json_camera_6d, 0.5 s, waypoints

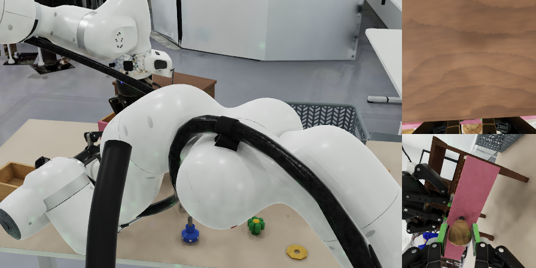R -188 26 1094, 47 -41 78, 25 91 32, 33. L -159 -2 1139, 1 88 48, 88 22 -42, 21. Camera 671, 0 -89 -46
{"right": {"position": [-0.188, 0.026, 1.094], "rotation": [0.844, -0.042, -0.535, 0.250, 0.913, 0.323], "gripper": 0.033}, "left": {"position": [-0.159, -0.002, 1.139], "rotation": [0.477, -0.420, 0.772, 0.879, 0.222, -0.422], "gripper": 0.021}}

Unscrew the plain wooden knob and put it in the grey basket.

{"right": {"position": [-0.183, 0.035, 1.072], "rotation": [0.837, 0.054, -0.545, 0.161, 0.927, 0.339], "gripper": 0.000}, "left": {"position": [-0.159, -0.002, 1.139], "rotation": [0.476, -0.421, 0.772, 0.880, 0.222, -0.421], "gripper": 0.000}}
